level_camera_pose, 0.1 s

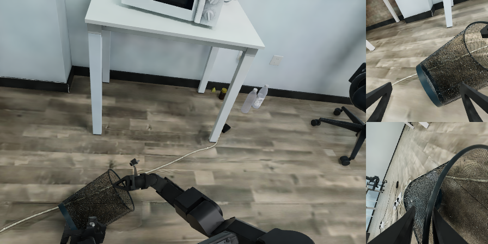R -74 1070 610, -94 34 -8, 25 82 52, 24. L -169 1006 397, -42 38 83, 89 33 31, 99. Camera 1293, 15 70 70, 98 -21 0
R481768403406534492525582552024 L458752349458538583589533531099

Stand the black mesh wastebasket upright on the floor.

R481768402406534492525581552015
